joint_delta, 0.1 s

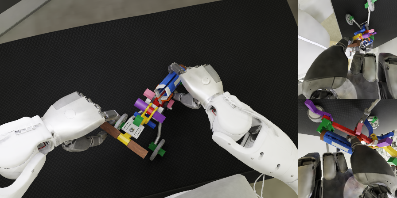R joints 20 -34 55 114 -138 18 -30, 473 -70 154, 40 33 -85, -92 16 -37, 41, tips -46 -73 198, -45 -127 199, -20 -77 100, 0 -78 94, 18 -84 82. L joints 133 -70 -45 118 -90 3 24, 364 129 277, -5 -35 -94, 71 -67 21, 16, tips -41 84 191, -41 109 192, -22 77 101, -3 78 96, 16 84 85. Camera 239 62 940, 25 -6 -97, -24 -97 0

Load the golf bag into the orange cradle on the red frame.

R497501497498496494499459t500500500r500500500l500500500 L500500500500500500500484t500499500i500500500r500500500
